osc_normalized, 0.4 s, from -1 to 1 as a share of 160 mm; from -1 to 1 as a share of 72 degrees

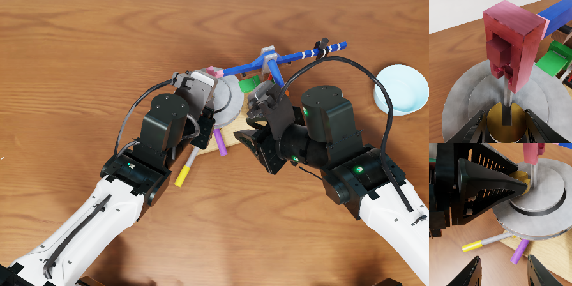R 302 -16 208, 43 69 -58, 76 -63 -19, 31. L 372 59 184, 78 -39 -49, -45 -89 -1, 28. Camera 35 35 898, 33 1 -94, 1 -100 0

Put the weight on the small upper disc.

[0.000, 0.000, 0.000, 0.000, 0.000, 0.000, 0.35, 0.012, -0.009, -0.002, 0.000, 0.000, 0.000, 1.00]
